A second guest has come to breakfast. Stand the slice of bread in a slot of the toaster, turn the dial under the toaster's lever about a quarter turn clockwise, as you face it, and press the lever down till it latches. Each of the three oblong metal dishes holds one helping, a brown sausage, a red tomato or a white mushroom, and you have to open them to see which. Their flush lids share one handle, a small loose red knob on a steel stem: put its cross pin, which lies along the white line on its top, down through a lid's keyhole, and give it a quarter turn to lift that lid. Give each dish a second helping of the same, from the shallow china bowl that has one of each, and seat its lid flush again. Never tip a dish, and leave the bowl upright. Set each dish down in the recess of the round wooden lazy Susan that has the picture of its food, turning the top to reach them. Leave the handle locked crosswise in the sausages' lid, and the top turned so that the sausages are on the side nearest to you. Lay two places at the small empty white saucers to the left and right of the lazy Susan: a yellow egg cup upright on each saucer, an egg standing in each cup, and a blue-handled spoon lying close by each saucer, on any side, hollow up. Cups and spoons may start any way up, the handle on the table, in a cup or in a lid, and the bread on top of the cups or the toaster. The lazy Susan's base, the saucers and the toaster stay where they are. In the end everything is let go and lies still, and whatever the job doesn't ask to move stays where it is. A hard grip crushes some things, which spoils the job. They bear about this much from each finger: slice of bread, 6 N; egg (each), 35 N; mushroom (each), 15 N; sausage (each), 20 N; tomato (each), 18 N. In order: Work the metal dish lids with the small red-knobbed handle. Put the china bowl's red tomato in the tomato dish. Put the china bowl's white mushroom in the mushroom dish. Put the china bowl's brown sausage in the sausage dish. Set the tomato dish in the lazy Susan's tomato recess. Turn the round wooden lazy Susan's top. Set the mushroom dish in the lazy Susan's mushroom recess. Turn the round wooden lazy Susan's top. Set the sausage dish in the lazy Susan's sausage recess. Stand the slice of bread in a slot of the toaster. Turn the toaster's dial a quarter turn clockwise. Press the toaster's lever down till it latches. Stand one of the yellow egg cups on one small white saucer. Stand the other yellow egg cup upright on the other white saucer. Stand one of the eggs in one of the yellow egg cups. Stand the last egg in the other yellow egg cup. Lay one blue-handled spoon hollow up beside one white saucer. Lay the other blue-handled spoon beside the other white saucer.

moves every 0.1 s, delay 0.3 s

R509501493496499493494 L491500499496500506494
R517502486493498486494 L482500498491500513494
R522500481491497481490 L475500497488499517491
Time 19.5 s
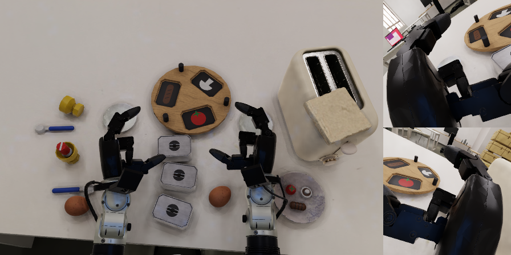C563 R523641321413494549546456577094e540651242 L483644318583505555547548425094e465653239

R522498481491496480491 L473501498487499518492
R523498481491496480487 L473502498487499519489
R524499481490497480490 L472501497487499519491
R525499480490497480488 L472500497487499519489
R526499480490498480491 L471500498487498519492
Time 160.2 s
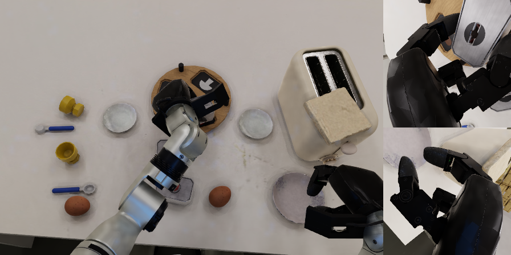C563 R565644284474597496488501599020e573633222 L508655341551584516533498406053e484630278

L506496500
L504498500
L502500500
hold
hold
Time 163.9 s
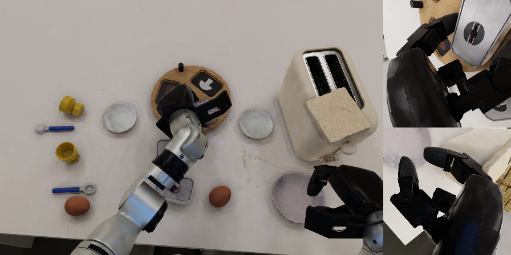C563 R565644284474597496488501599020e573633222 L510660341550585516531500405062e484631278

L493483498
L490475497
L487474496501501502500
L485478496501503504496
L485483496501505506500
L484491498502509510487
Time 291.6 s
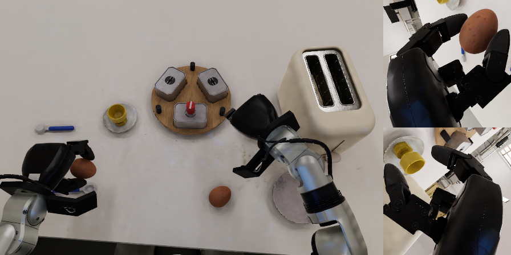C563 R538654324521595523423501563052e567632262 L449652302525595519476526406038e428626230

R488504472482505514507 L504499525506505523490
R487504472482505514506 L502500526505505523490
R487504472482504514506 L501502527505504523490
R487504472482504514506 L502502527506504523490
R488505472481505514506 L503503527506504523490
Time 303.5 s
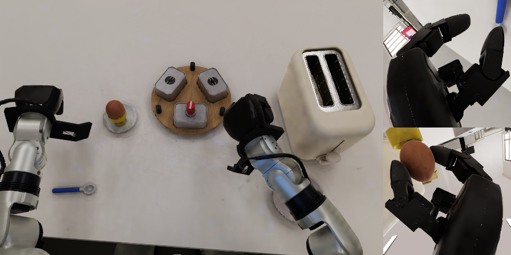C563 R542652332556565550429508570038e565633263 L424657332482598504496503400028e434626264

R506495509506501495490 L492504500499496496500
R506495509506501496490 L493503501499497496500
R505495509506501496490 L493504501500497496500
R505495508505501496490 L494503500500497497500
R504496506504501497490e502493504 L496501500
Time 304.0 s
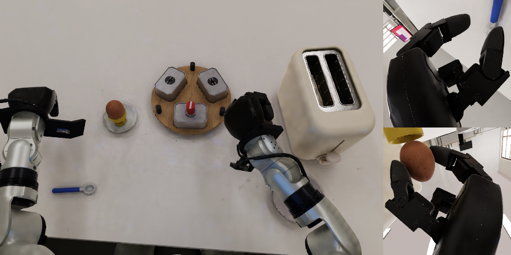C563 R543651335560558555429508570038e565633264 L421659332488599501502501400028e435626266

R503496504503500498490e503493504
R503497503 L500498501
R502498502 L501498501
R503496503 L501498502
R503497503 L501498501
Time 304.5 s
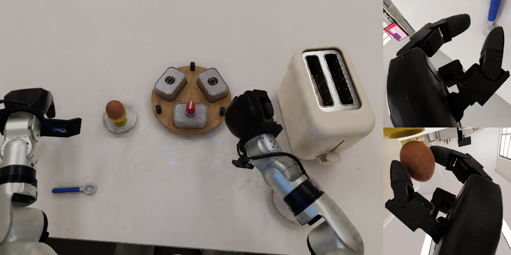C563 R544651337562553558428508569038e565631265 L419661332490600499505500400028e436625267

R503497502
R502497502
R500498501
hold
hold
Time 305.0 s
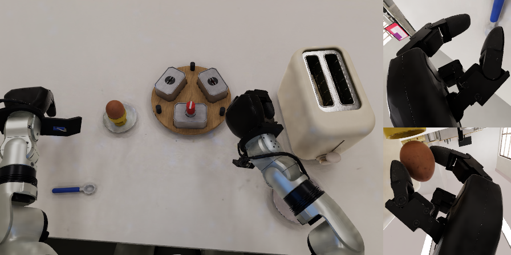C563 R544651337562553558429508570038e565631265 L419660333491600501505501400027e436625267

hold
R500505499501501500490
R500509498502500499490
R500511497
R500512497501500498490
R499511498
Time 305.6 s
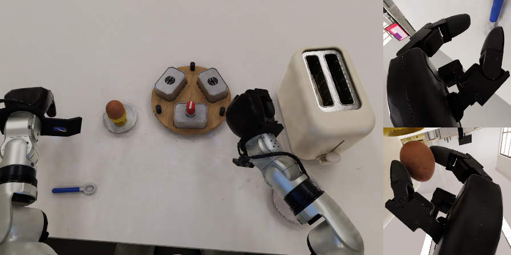C563 R544650337563552558429506570038e565631265 L419660333491600500505501400027e436625267

R499510498e501497502
R499510499e502495503
R499511499
R499510498
R499506498
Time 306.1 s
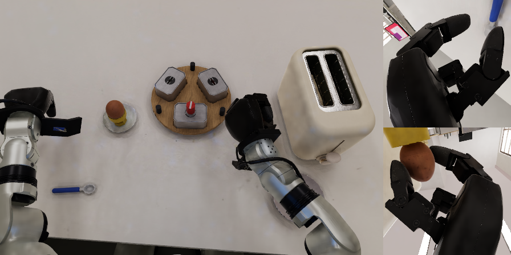C563 R545653337564549560430506571038e564632265 L419660333491600500505501400027e436625267

R498504498
R499504498
R499504498
R499504498
R499504499
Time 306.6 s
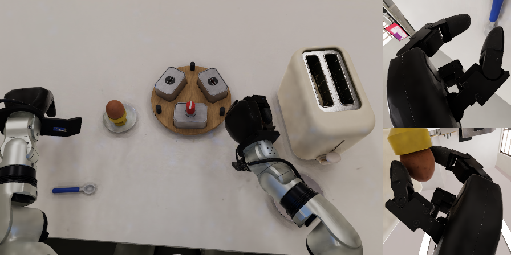C563 R545655337564549559430506571038e564632265 L419660333491600500505501400027e436625267

R499503499
R500502499
hold
hold
R500501500500500500525
R500501500500500500525
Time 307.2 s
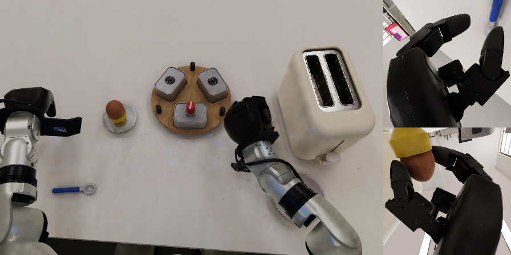C563 R544656337564550559429506571038e564632265 L419660333491600500505501400027e436625267

R500501500500500500520
R500500500500500500513
R500500500500500500510
R500500500500500500508
R500500500500500500507
R500500500500500500506
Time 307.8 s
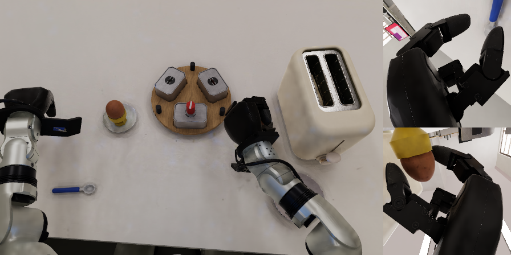C563 R544656337564550559429506571049e564632265 L419660333491600500505501400027e436625267

R500500500500500500506
R500500500500500500505
R500500500500500500505
R500500500500500500505
R500500500500500500505
R500500500500500500505 L500509500
R500500500500500500505 L500518500
R500500500500500500505 L499521500
R500500500500500500505 L500520500
R500500500500500500505 L500515500
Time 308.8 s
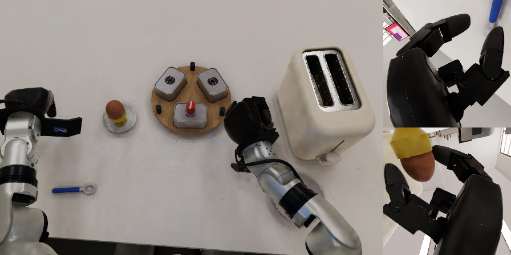C563 R544656337564550559429506571051e564632265 L419662332491600501506501400027e436626267

R500500500500500500505 L501512500
R500500500500500500505 L501508501500500500488
R500500500500500500505 L502504502500500500488
R500500500500500500505 L502503501500501500486
R500500500500500500505 L503503501499501500491
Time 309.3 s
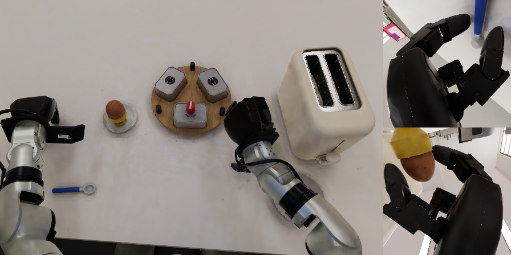C563 R544656337564550559429506571051e564632265 L418669332491600500506501400026e438627268

R500500500500500500505 L503503501499501500487
R500500500500500500505 L502503501499501500491
R500500500500500500505 L502502501
R500500500500500500505 L502502501
R500500500500500500505 L503502501
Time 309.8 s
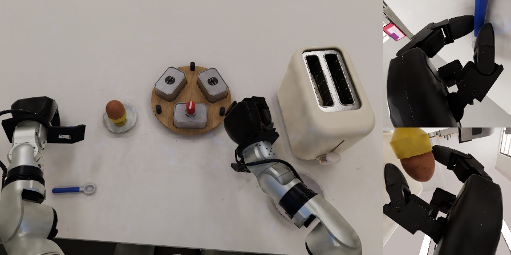C563 R544656337564550559429506571051e564632265 L418669332492600500506501400008e439627269

R500500500500500500505 L502499501
R500500500500500500505 L501496501
R500500500500500500505 L501491502
R500500500500500500505 L500486502
R500500500500500500505 L499477501
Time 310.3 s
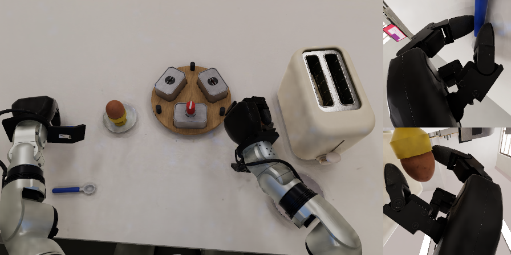C563 R544656337564550559429506571051e564632265 L419669332492600500506500400008e439627269

R500500500500500500505 L500471499
R500500500500500500505 L501478499
R500500500500500500505 L502487501
R500500500500500500505 L500494502
R500500500500500500505 L497496501
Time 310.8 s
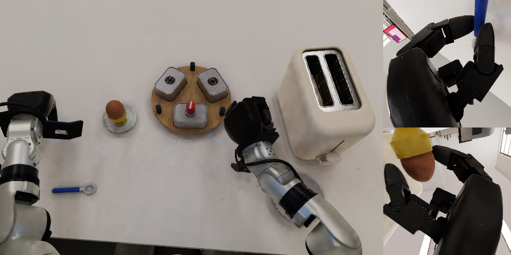C563 R544656337564550559429506571051e564632265 L419662332490600498504499400008e437626268

R500500500500500500505 L497496500
R500500500500500500505 L497496500
R500500500500500500505 L498496501
R500500500500500500505 L499498500
R500500500500500500505
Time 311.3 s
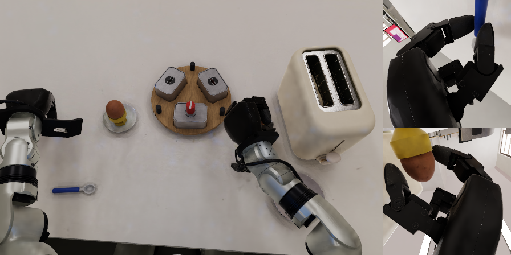C563 R544656337564550559429506571051e564632265 L419661332491600499505500400008e436625267

R500500500500500500505
R500500500500500500505
R500500500500500500505
R500500500500500500505
R495495495500500500505 L514496497501502494496
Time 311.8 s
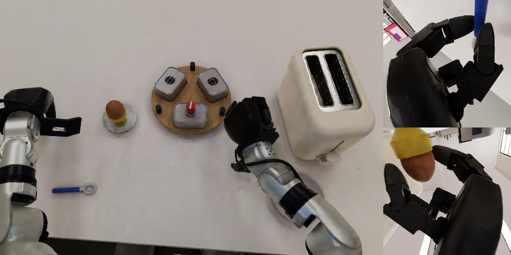C563 R544656337564550559429506571051e564632265 L419660332491600500505500400008e436626266

R490491490500500500505 L528493493502505488496
R488491490500499500505 L528491495503505488496
R486489488501499500505 L532487497505505487496
R485488485500499500505 L534487496504505485496
R487489487500499501505e504493502 L529489495504505487496
R488490488500499504500e505492502 L531488496504506486496
R488491487499500508500 L536489494504506485496
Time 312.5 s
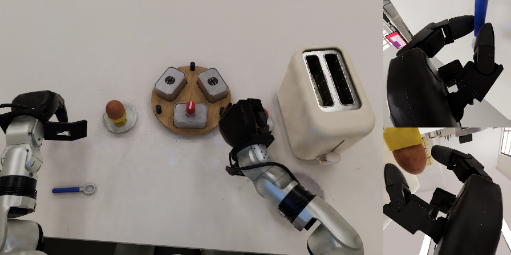C563 R540653333564551558430506571051e565632265 L429658329507600501500501400008e434628262

R489493489499499507500 L531491495503505487496
R492493492498499511500 L532490495503505486496
R495495493497499515500 L534489494503506485496
R496496494497500514500 L530491494503505487496
R495495495497500515500 L531490494504505486496
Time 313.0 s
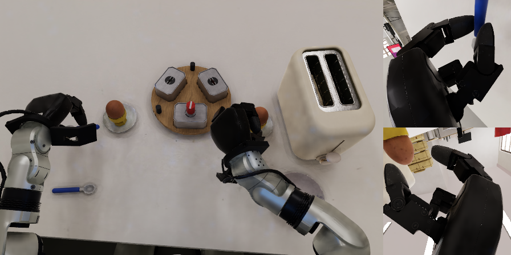C563 R535649328558556558429502570051e567630265 L443654326528596503492506400008e434632257

R495495495497500517500 L535490493504505484496
R496495495498499515500 L529492494503505487496
R496495495498499515496 L530492493503505487496
R496494495497499517500 L534494492503506485496
R496495495497500515500 L530495493502505487496
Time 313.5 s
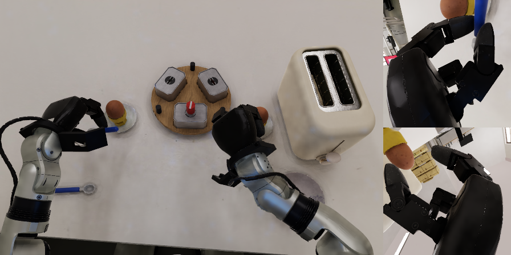C563 R534649325545570555430490570051e568631262 L455650322547588504487511401008e436635255

R496495495497500516500 L531496494503505487496
R495495495497499518500 L535498492504505485496
R496495495498499515500 L531499493503505486496
R496494495498499515500 L532499492503506487496
R496495495497499517500 L537500491503507485496
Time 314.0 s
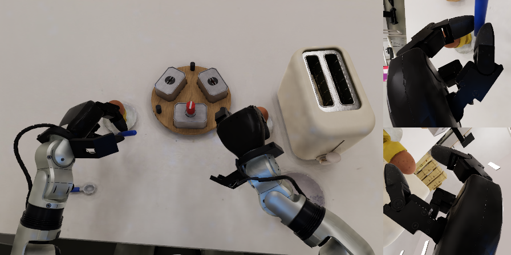C563 R532648323528581552433477571051e569632259 L468648319563578502483517403008e440640254

R496496495497499514500 L534500492503506487496
R496495495497499515500 L535500492503506487496
R495495494497499517500 L539500490503507485496
R496496495498499515500 L534500490502506487496
R495495495498499515495 L535499490503507486496
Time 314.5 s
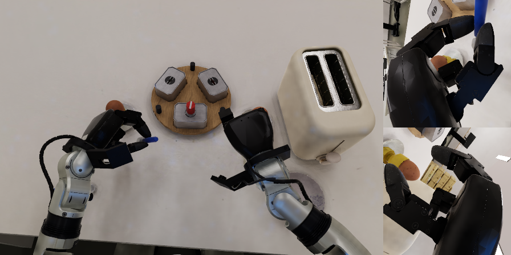C563 R531648321508587548440466572051e570634256 L481648316578563500480524405008e446645251

R494494494497499517495 L539500490503507485496
R494495494497499515500 L535500490503507486496
R494495494498499516500 L536501490502507486496
R494495493497498517500 L540501488503508484496
R495496494498498514500 L536501489502507486496
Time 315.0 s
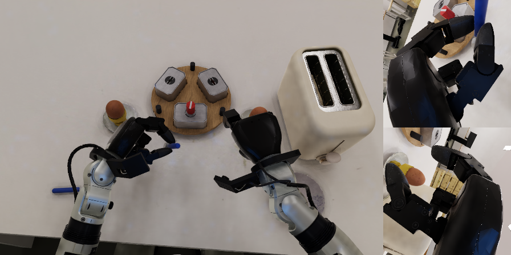C563 R529647319485589543451455575049e570636252 L495648312589544495479532408008e453649249

R494494494498498516495 L522501492501504492496
R493495493497498519495 L512499494500503496496
R493495491495498523494 L509499495500502498496
R494495491495499523500 L509499495500502498496
R494495491495499523495 L509499495500502498496
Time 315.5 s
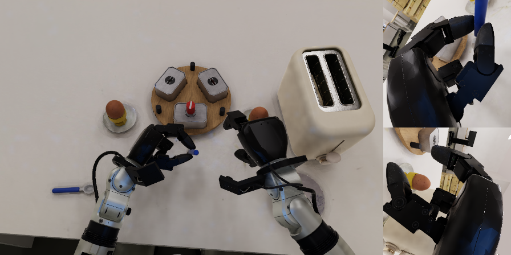C563 R528646317467585541461448576047e569638249 L504649310594533491479537409008e458651249

R494495491496499523500 L508499496500502498496
R494495492496498523500 L506499497
R494496491495498523500 L504499498
R493496491495498524495 L502499499
R493496490495498524495
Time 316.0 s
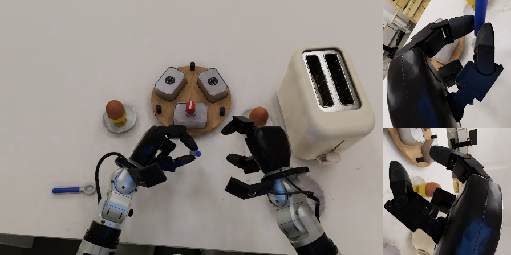C563 R525645313437569535482443580042e566642243 L506649309595531490478537409008e459651248

R493495491495498524494
R494495490495498523500
R493496490495498523495
R493496490496498523500
R493496490496498524495
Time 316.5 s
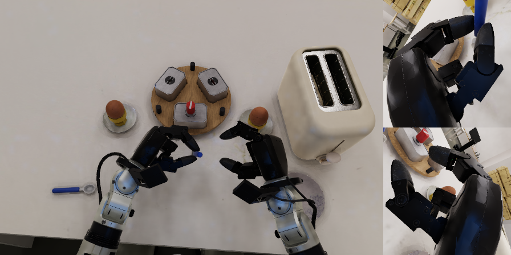C563 R523644310416545531501446584036e562645239 L506648309595531489478537410008e459651248

R493496489495498524500
R495497492497499516500
R495496492497499515500
R494497492497498517500
R494497492497498515500
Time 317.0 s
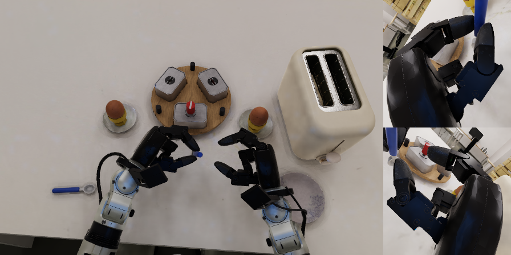C563 R521644307406519529517453587032e558648235 L506648309595531489478537410008e459651248

R493498491497498516495
R492497489496497518495
R492498491497497516500
R494498493499497509500
R494499494500497504500
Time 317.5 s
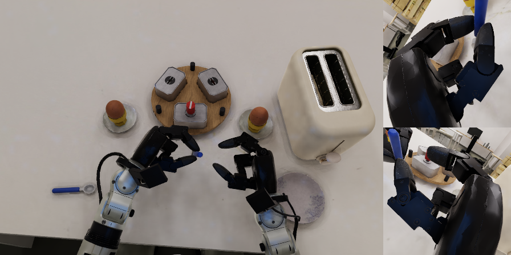C563 R519643305404497529528462588029e554649233 L506648309595531489478537410008e459651248

R494499495500497502500
R494499495
R495499495
R496499496
R497498497
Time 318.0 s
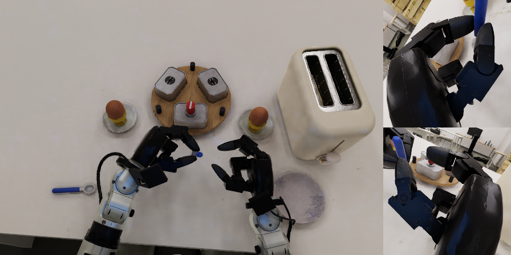C563 R519643305405491528530465589029e552650232 L506648309595531489478537410008e459651248

R498498499
hold
hold
hold
R493498501
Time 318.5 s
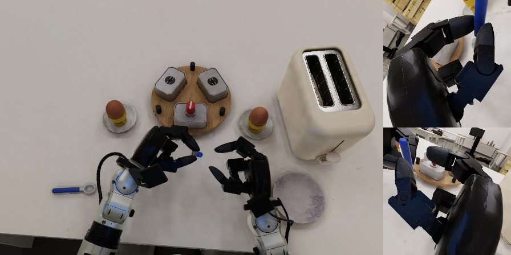C563 R518643304404490527529465589029e551650232 L506648309595531489478537410008e459651248

R487497503
R489499503
R489500503
R490500503
R491500503
R491500502
R491500502
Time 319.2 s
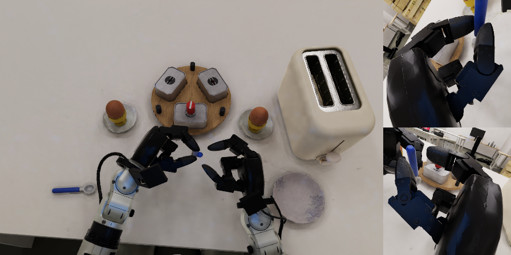C563 R514642305404489526529465589029e550650233 L506648309595531489478537410008e459651248

R492500502
R492500502
R492500502499500499500
R494501502
R497501501499500499474
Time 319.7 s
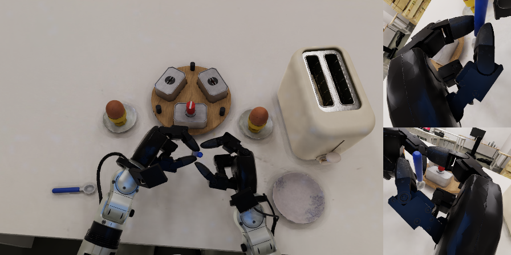C563 R510641306404489527529465589029e548651234 L506648309595531489478537410008e459651248

R498500501500500499474
R498500500500500499484
R498500500500500499494
R498500500500500499494
R499500500500500500494
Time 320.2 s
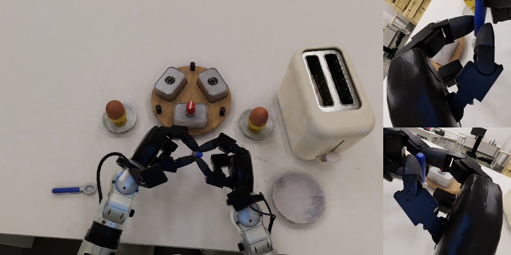C563 R509641306404489527529466590010e547651235 L506648309595531490478537410008e459651248

hold
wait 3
L500500499500501500520
L500500499500501500520
L500500499500500500512
L500500500500500500509
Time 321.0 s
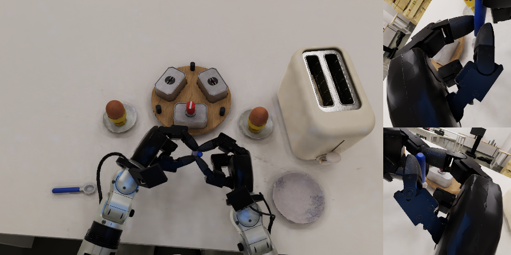C563 R509641306404490527529466590010e547651235 L506648309595531490478537410008e459651248

L500500501500500500507
L500500501500500500506
L500500501500500500506
L500501500500500500505
L492498501500499500505
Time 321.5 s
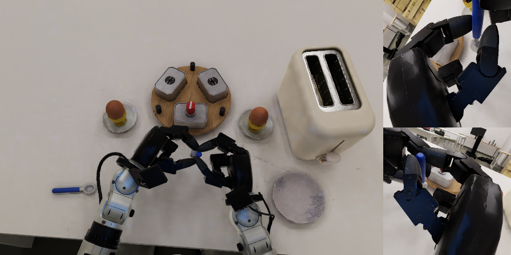C563 R508641306404490527529466590010e547651235 L506648308595531489477537410016e459651248

L486496501500500500505
L483494501500500500505
L488495501500500499505
L490495501500500499505
L490496501
L489496501
L490496501
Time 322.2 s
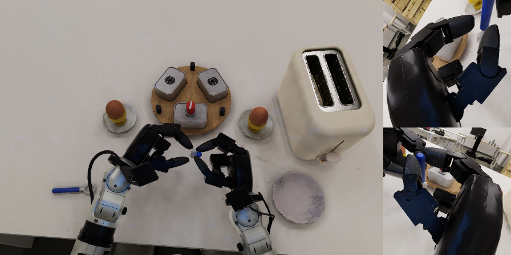C563 R508641306404490527529466590010e547651235 L502647309595530488477537410016e457651248

L490495501
L490495501
L492496501
L495496501
L497497500
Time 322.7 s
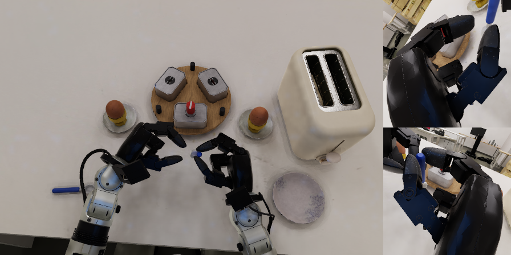C563 R508641306404490527529466590010e547651235 L498646309595530488477536409017e455650248

L497498500
L498498500
L497499501
L498499500
hold
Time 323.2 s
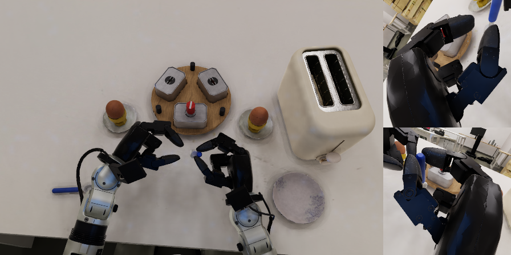C563 R508641306404490527529466590009e547651235 L497646309595530488477536410017e454650248

hold
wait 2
R503503502499500494495 L486503496499497505505
R505505504499500489495 L472507493497494510505
R506506505498500486495 L465508491496493512505
R506505505498501486495 L464507491495493512505
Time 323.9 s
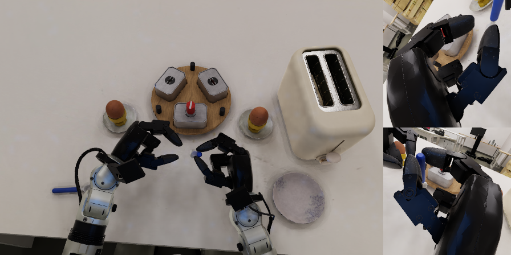C563 R509641306404490527529466590009e547651235 L496645309594531489477537410017e453650248

R507505505498501485495 L462507491495493512505
R507504505498501485495 L462506492495493512505
R508505506498501485495 L462506492496492512505
R508505506498501485495 L460507491496492512505
R508505506498502486495 L460508491496492512505
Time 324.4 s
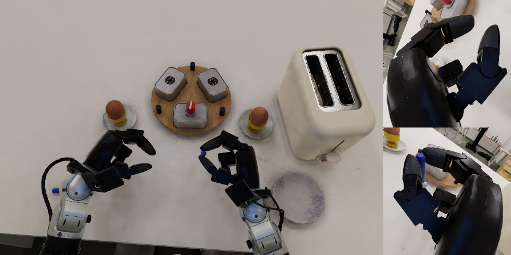C563 R512645308405513527521465591009e552650236 L479650305587549495480526405017e445646240

R509505506498502486495 L460507492496492512506
R509505506498502485495 L459507492496492513506
R509505506498501485495 L459508492495491513505
R508505506498501485495 L457509491495491513506
R508506505498501485495 L455509491495491514505
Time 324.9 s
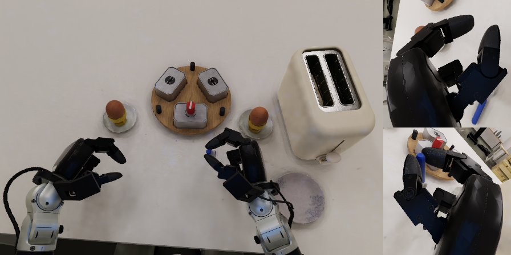C563 R515647310409532527515466593009e556648239 L465653301578562499485518403018e439642235

R509506505498502485495 L456509491495491514505
R509506506498502485495 L455509491495491514506
R509505507498502484495 L454509490495490514506
R510505506499502485495 L454509490495491514505
R510505506499502485495 L454508490496491514505
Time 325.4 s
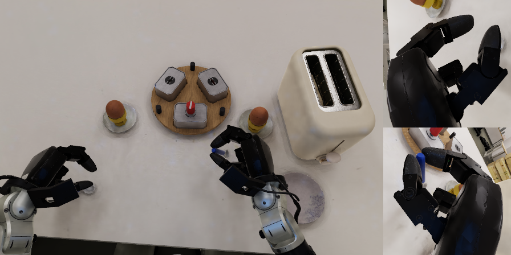C563 R518650312419552525508468594009e560646243 L449656298565576502492509401019e435637230

R510506507498502484495 L453508490496490514505
R510505507498502484495 L454508490496490514505
R512506508498502482495 L467504493497493510505
R514507509498503480495 L480501496499495506505
R516508510498503478495 L489499498500496503505
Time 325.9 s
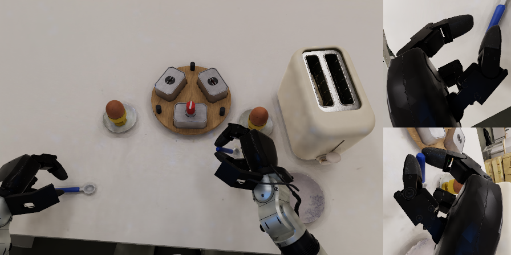C563 R522653314432570523502471596009e563643248 L433660294549587502501501400020e432633228

R517510510497504477495 L491499499500497502505
R518510510497504477495 L491499499500497502505
R518510511497504477495 L492499499500497502505
R518510511498504477495 L493499499
R518509512498504477495 L495499499
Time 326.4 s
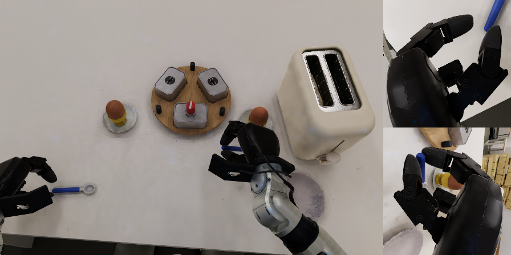C563 R526656316456588518494477597009e565639255 L428661293544590502505500400020e431631228

R515505509499504485495 L497500499
R515504509500504486495
R514503509500504486495
R514500511501504485495
R511499509502503490495
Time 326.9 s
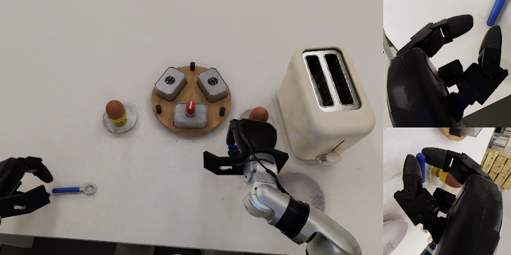C563 R530661318483598511489487599009e565634263 L426661293543590503507500400021e431631227

R510499508502503492495
R509498509502503491495
R510497511502503489495
R511498511502503488495
R509498509502503492495
